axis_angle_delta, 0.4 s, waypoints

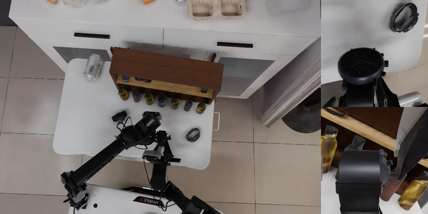R 310 -17 114, 100 4 -5, 6 -92 40, 21. L 304 7 167, 9 -39 -91, 5 -92 40, 44. Camera 171 -27 1394, 21 4 -98, 18 -98 0

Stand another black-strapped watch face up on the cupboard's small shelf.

right position: 0.0 0.0 0.0; rotation: -0.35 -0.94 0.03 0.1; gripper: 0.0
left position: 0.1 -0.2 -0.2; rotation: -0.34 -0.94 0.03 0.5; gripper: 4.4
